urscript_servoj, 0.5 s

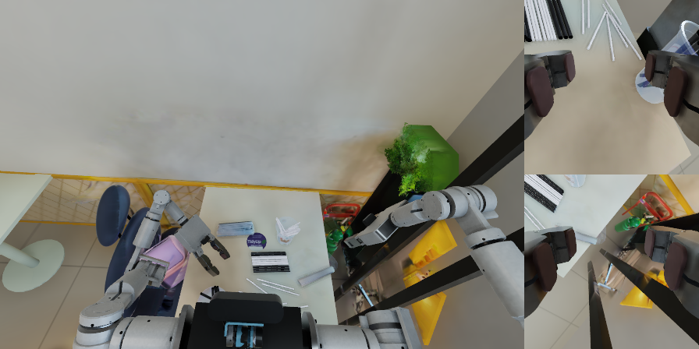R joints 86 62 103 88 -32 76 -32, 387 -422 467, 31 -1 -95, 61 -76 21, 101. L joints -124 -81 107 -85 -80 120 50, 350 163 120, -48 -65 -59, -87 32 36, 102. Camera -53 -19 1335, 64 0 -77, 4 -100 3
servoj([1.5017, 1.0761, 1.7890, 1.5400, -0.5604, 1.3279, -0.5512]) # right
rq_move(0) # right
servoj([-2.1728, -1.4142, 1.8611, -1.4801, -1.3987, 2.0921, 0.8719]) # left
rq_move(0) # left

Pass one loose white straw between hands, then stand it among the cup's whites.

servoj([-1.9998, -1.4589, 1.8172, -1.3418, -1.4628, 1.9112, 1.3182]) # left
